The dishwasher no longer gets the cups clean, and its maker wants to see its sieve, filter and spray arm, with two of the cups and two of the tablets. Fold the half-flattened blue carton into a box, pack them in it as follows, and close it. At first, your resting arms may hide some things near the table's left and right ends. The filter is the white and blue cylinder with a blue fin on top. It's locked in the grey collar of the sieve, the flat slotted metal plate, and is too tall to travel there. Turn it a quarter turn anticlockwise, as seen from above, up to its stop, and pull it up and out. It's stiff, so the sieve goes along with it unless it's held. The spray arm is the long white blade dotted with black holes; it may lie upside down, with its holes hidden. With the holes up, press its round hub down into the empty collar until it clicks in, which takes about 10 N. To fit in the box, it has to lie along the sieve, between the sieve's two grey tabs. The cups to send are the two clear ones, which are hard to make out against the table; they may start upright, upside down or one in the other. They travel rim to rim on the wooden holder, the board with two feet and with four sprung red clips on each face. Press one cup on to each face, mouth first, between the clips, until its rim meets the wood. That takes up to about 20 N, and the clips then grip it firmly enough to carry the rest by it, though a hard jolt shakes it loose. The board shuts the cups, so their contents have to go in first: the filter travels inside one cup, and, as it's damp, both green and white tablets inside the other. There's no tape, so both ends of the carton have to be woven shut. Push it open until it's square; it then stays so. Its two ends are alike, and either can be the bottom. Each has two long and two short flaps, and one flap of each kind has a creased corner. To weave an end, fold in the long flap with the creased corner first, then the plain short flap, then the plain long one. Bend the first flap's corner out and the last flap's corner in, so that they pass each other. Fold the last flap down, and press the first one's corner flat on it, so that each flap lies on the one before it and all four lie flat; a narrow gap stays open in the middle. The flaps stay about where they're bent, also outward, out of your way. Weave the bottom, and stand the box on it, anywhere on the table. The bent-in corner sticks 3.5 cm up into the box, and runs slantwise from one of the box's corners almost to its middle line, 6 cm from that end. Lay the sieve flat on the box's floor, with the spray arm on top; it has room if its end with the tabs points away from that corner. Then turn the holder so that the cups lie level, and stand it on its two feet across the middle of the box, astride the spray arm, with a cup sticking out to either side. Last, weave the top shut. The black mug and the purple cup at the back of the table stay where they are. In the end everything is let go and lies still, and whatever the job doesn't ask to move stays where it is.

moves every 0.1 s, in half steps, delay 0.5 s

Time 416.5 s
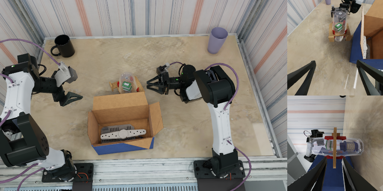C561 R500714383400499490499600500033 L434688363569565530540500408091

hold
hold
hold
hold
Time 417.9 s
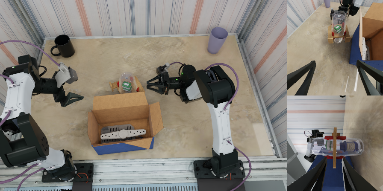C561 R499714382401499490499600500033 L435688363571564530539500408091

R481496516504504502500
R477492512506502501500
R475490511506502501500
R475492511
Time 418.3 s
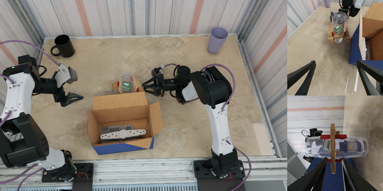C561 R494715380401500487500600497034 L435688363571564530539501408091

R481494512
R487494515
R492494517
R494494517
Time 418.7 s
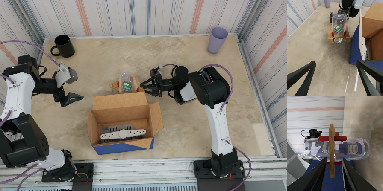C561 R492715380401500487500600498034 L435688363571564530539501408091

R494494517
R494494517
R495496513
R497500506
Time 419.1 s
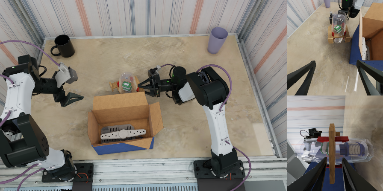C561 R490715379401500487500600498034 L435688363571564530539501408091

R498502502
hold
hold
hold
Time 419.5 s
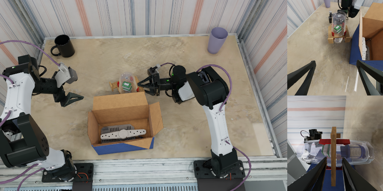C561 R490714381401500488500600500034 L435688363571564530539501408091

hold
R500500500500498500466
R500500500500498500466
R500500500500498500487
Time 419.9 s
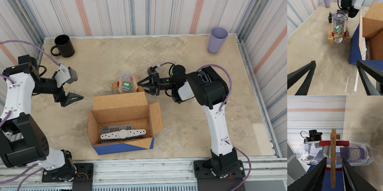C561 R490714382401500489500600500034 L435688363571564530539501408091

R502504496498500500493
R502504496498498500492
R502504496498500500492
R502502496
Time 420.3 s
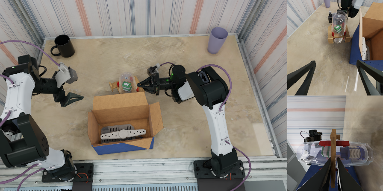C561 R489714382401500489500600501008 L435688363571564530539501408091

R502504496
R502502496
R502502496
R502484496496498498492
R502466496494498497492
R502446502492500497492
R505426510492504497492
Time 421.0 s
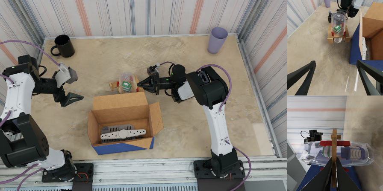C561 R489714382401499489499600500008 L435688363571564530539501408091

R509414529494510497492
R513402551500518498492
R519394574506524499492
R524388596510530501492
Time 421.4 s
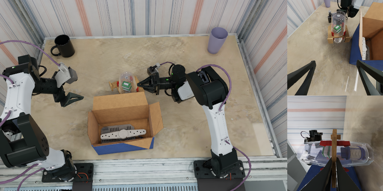C561 R489714382401500489501600498008 L435688363571564530539501408091

R527380612514534501492
R523386586518526502492
R513392553522514504492
R513386551525514506492
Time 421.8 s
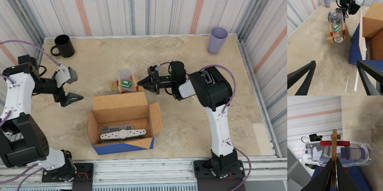C561 R490712384400505492506598484008 L435688363571564530539501408091

R517372569525518506492
R514368565529514507492
R522358576531518505492
R522370556529514507492
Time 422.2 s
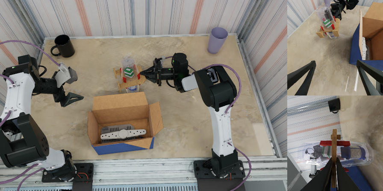C561 R493710397401510507508597477008 L435688363571564530539501408091

R516376539529510507492
R528368537533512507492
R541354544537516506492
R536350543541514508492
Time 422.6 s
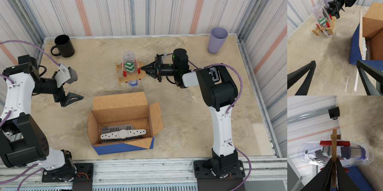C561 R494708405402513514509596474008 L435688363571564530539501408091

R528348535543510510492
R514356525541504510492
R532368503541506508492
R557374488543512506492
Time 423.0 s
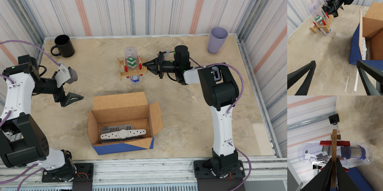C561 R497709408403516519510595470008 L435688363571564530539501408091

R561376484543512506492
R560382480534516499492
R552386477525516491492
R535374466517516484492
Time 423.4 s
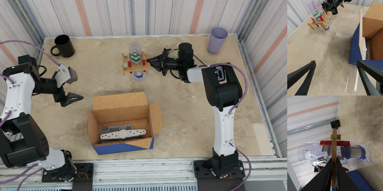C561 R500706411404516524509595471008 L435688363571564530539501408091

R523364464512512481492
R511354469514510481492
R505354469514510479492
R495348470516508478492
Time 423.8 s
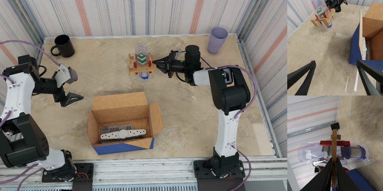C561 R509704407408520532510595470008 L435688363571564530539501408091

R494360478521504488492
R498350476523504488492
R501344474523506486492
R500354480523504492492
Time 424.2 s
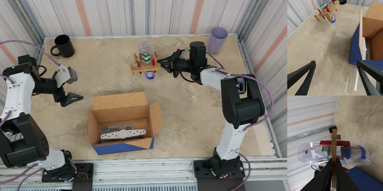C561 R513696402414534537520591463008 L435688363571564530539501408091

R497336474525502491492
R500354480528500497492
R499346470525500493492
R499360474528500497492
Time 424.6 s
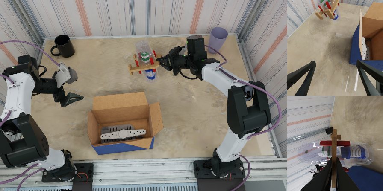C561 R512689398420547538529585457008 L435688363571564530539501408091

R496342462527500493492
R497352470530498499492
R493342454529496493492
R498358460530496499492
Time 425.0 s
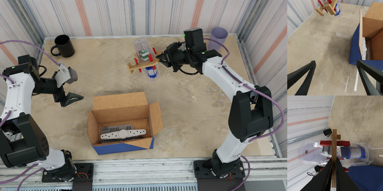C561 R511682396426554539536582455008 L435688363571564530539501408091

R495350444529494491492
R499364454528494497492
R494364440531490493492
R491372427531486491492
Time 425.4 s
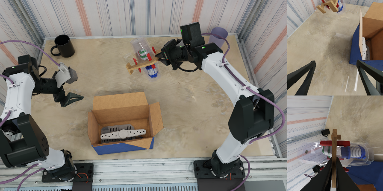C561 R509674392431562538543577454008 L435688363571564530539501408091

R488376417531484487492
R481374407535480489492
R481378407537478490492
R485388411537478492492
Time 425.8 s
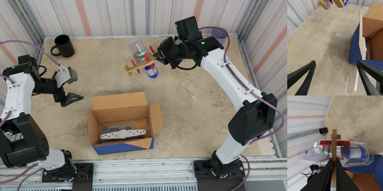C561 R507668386436568537552573456008 L435688363571564530539501408091

R487396411535476492492
R489400413535478492492
R494402414535478492492
R491406408531478491492
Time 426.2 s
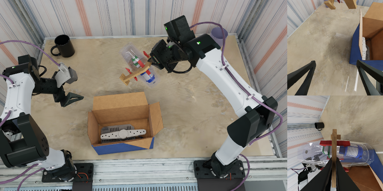C561 R501664375441574532565567464008 L435688363571564530539501408091

R493412404527476491492
R495418412525478491492
R494428422523480490492
R491440429523482488492
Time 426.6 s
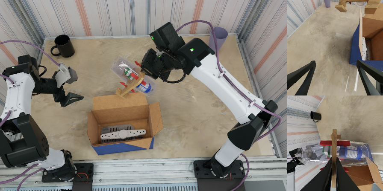C561 R495662362446579530577560479008 L435688363571564530539501408091

R487450431521482488492
R486456443517486492492
R488456459516490496492
R498454484515496505492
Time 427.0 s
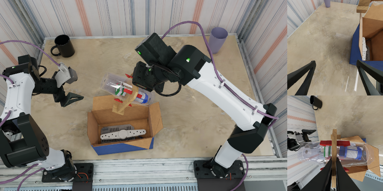C561 R490657345450582526584553495008 L435688363571564530539501408091

R502462496515500507492
R502468500515502505492
R502466504515502507492
R500474504513502507492
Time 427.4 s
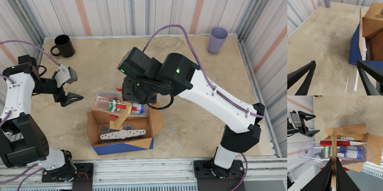C561 R484656333455587522589544508008 L435688363571564530539501408091

R505472508513504507492
R507474509513504507492
R505480508511504505492
R505484508511504505492
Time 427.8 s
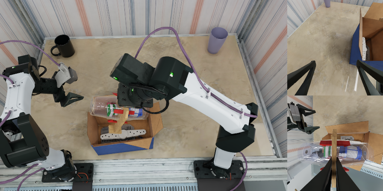C561 R482658330458588523591540511008 L435688363571564530539501408091

R503486508511504505492
R501486508511504505492
R499476510511504509492
R499470512509504511492
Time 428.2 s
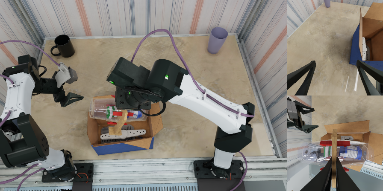C561 R482659330460588524592538512008 L435688363571564530539501408091

R501468514509504511492
R501466514509504511492
R501466514509504513492
R503464514511504513492
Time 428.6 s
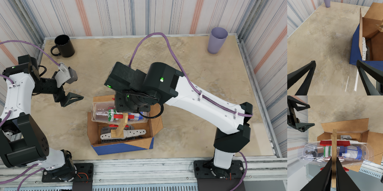C561 R482662329463590523593535513008 L435688363571564530539501408091

R503464512509504513492
R503466510509504511492
R507468505507502511492
R506470501505502510492
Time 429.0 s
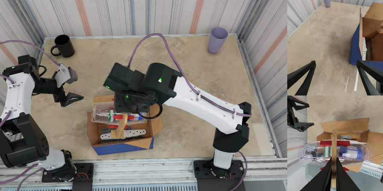C561 R481663329464590523593534512008 L435688363571564530539501408091

R506474499503500510492
R504484498
R498494500
R496502500
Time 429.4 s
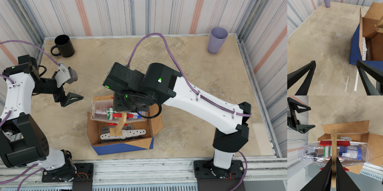C561 R481662331463589527593535512008 L435688363571564530539501408091

R496504500
R496504498
R496504498
R496504498
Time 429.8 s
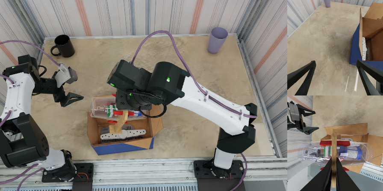C561 R482658331459587528591539513008 L435688363571564530539501408091

R496504500
R496504500
R496504498
R496504498
R494512501503502494492
R494520503507504489492
R490530505510506483492
R488542503514508477492
R488554501512506475492
R494562501507506473492
R502570504507506471492
R507580505507506465492
R507592505506504461492
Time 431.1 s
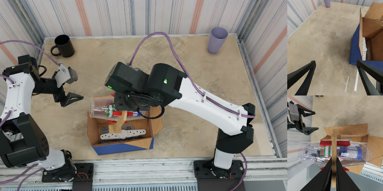C561 R480660331462587531592536514008 L435688363571564530539501408091

R504596504506504459492
R508596503506504459492
R508592503508504461492
R510588503509504467492
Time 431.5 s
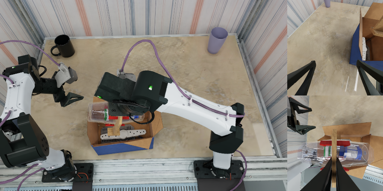C561 R477666330469589534595528514008 L435688363571564530539501408091

R508588503507502471492
R513582505508502475492
R513576505506502477492
R515570505506504479492
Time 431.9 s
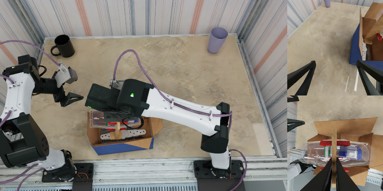C561 R475677330480592534598516514008 L435688363571564530539501408091

R519568504506502479492
R520566504506502479492
R522564502506502481492
R522560502506502481492
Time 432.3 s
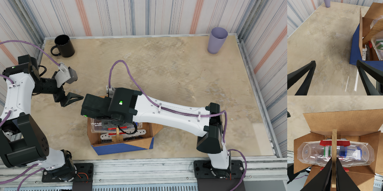C561 R473687329485592535598511514008 L435688363571564530539501408091

R524560502506502483492
R524556502506502483492
R526554503504502483492
R526548501505502485492
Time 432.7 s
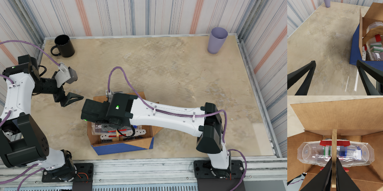C561 R472693330487593535599509514008 L435688363571564530539501408091

R528546501504502483492
R528542501504502483492
R532536501504502483492
R534538501504502481492
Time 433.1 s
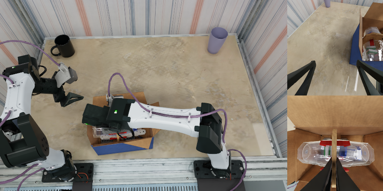C561 R472700329487593535599508514008 L435688363571564530539501408091

R536540500504502481492
R538538500504502480492
R538532500504502480492
R538526500504502480492
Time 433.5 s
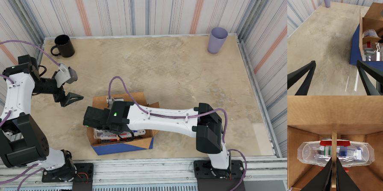C561 R472703330488593535599508514008 L435688363571564530539501408091

R538526500504502481492
R538526500504502480492
R538524500504502480492
R534518501504502481492
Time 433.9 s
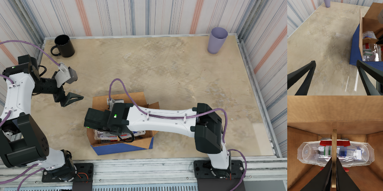C561 R472706329488593535599508514008 L435688363571564530539501408091

R532516501504500483492
R530516501502500484492
R530516503500500484492
R530516503501500486492
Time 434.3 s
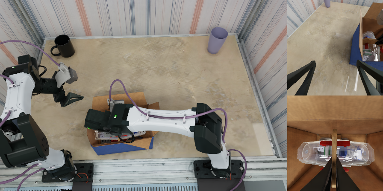C561 R472707329488593536599507513008 L435688363571564530539501408091

R528516501501500486492
R528516499501500486492
R526516499498498484492
R526516499498498484492
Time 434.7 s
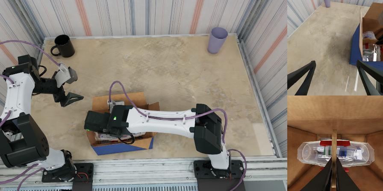C561 R472707329489592537599507513008 L435688363571564530539501408091

R526516499498498484492
R526516499498498484492
R526516499498498484492
R526516499498498484492
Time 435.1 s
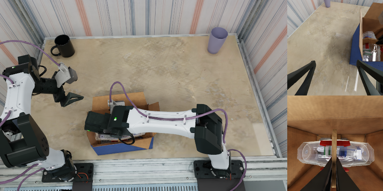C561 R473707329489592538599507513008 L435688363571564530539501408091

R524516500499498486492
R524516500499498486492
R524516500499498486492
R524516500499498486492
R528508499498498484492
R532502499498498482492
R530496499496498482492
R530490499494498484492
R514488501491498493492
R498484502488496503492
R494484503488496503492
R490484499490496505493
R490484499493496507493
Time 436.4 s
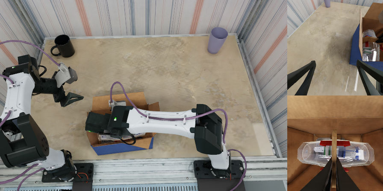C561 R477707329495592538599500512008 L435688363571564530539501408091

R488484497493498507493
R486484497493498507493
R485484495493498507493
R478484496495498511493
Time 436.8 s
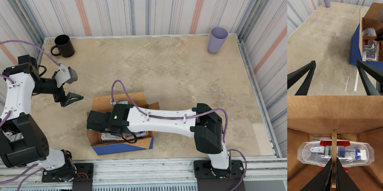C561 R478707330497593537599498513008 L435688363571564530539501408091

R469484495498500516493
R470486497498500516493
R472486499500502516493
R472488501501502514493
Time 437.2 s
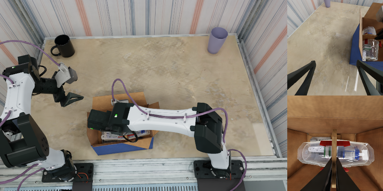C561 R481707330501594535599494514008 L435688363571564530539501408091

R476492502501502514493
R482494502501502510493
R490496501503500506493
R496498500
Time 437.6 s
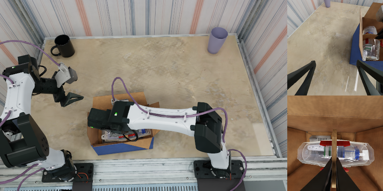C561 R480706329499594533599496514008 L435688363571564530539501408091

hold
hold
R504498502
R504498502
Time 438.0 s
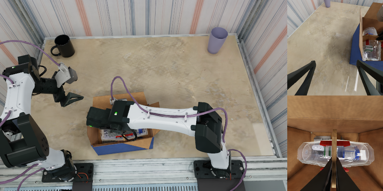C561 R477706329495594533599500515008 L435688363571564530539501408091

R504498502
R504498502
R504498502
R504498502
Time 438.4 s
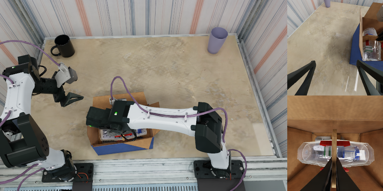C561 R477706330495594533599501514008 L435688363571564530539501408091

R504498502
R502502504
R502504504502502500492
R500506504
R500508502
R502512502
R502514502
R502514502
R502512502
R502514502
R504516502
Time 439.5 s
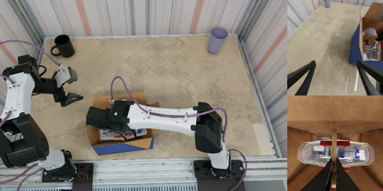C561 R476706330494594534599501514008 L435688363571564530539501408091

R504512500
R502510500
R502510500
R502510502
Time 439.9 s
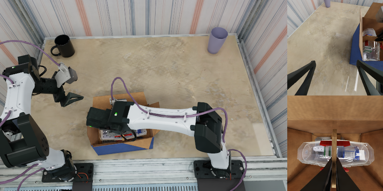C561 R477707330495594534599501514008 L435688363571564530539501408091

R502510502
R502510500
R502510500
R502508500
R502508500
R500508500
R500508500
